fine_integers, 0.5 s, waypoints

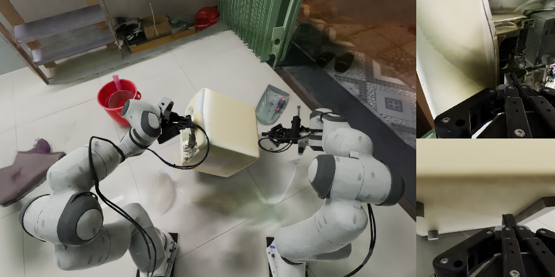R 524 -207 220, 27 89 -36, 96 -26 9, 0. L 496 153 323, 25 -67 -70, 0 72 -69, 0. Camera -111 41 1218, 52 4 -86, 4 -100 -2
52426,-20728,21984,-16796,-13798,-12428,32,49574,15268,32334,-1380,26914,-10848,1

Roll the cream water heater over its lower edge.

52403,-22216,20573,-16727,-13809,-12395,34,49503,10456,34774,-1089,27410,-9177,25
